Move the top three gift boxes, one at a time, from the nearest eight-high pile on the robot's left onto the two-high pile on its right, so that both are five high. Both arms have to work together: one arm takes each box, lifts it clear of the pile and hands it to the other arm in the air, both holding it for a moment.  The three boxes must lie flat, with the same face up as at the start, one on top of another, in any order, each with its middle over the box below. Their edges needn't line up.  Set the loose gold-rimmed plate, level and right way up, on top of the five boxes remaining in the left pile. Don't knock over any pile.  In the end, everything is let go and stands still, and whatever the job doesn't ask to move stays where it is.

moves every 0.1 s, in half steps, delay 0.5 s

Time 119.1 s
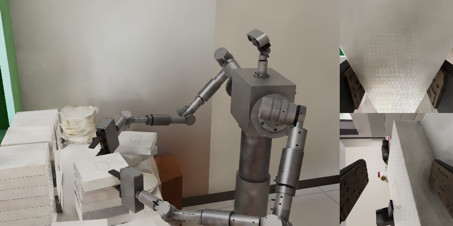C520 R419680615464524410510597522063e524681727 L443687582431501573500600499042e577675489 E500532

R518470526487500505500 L494452497
R523466532487500505500 L492442497
R527466533487502505500 L492438497
R529464531485502505500 L492438497
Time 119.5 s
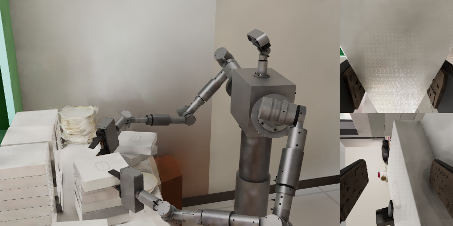C520 R419679615464524410509597522066e525682727 L443687582431501573501600499042e577675488 E500532

R533466529485500505500 L492438495
R536464527485500507500 L492436497
R532470521487500505500 L492446497
R529476515490500503500 L494456497
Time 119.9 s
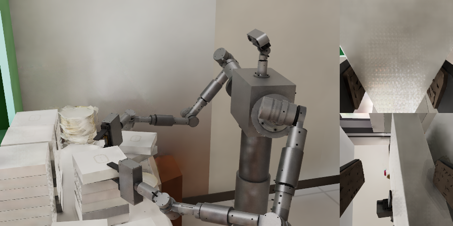C520 R425671620463514408505599513072e531686730 L441676582431501573501600499042e574670484 E500532

R515488507 L498478498
R504498502 L500492500
hold
hold
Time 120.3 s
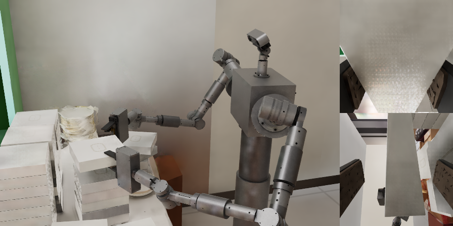C520 R431664625463503407501600503072e538689731 L440665581431501573501600499042e571664479 E500532

R501500492500500500494 L497498510
R504498482500500500494 L494498518
R506498478 L494498520
R506498480 L496498520
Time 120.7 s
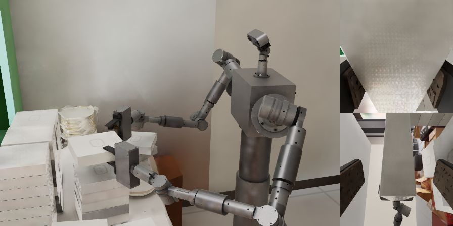C520 R434662626463500407500600500072e541691731 L439661580431501573501600499042e569661477 E500532

R506496480500498500500 L496498522
R506496480 L494498522
R503496488500498500460 L497498512
R500498496500500500460 L500498504
R498500500500500500460
